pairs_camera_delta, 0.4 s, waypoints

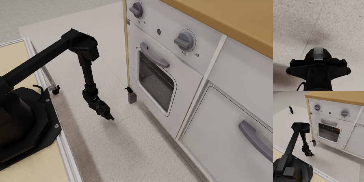R -143 126 790, 16 42 89, -85 -41 34, 22. Camera 742, 0 -65 -76

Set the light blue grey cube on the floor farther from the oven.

position x=-38 y=-5 z=+23 rotation rx=+1.3 ry=-5.0 rz=-7.3 grip=-7
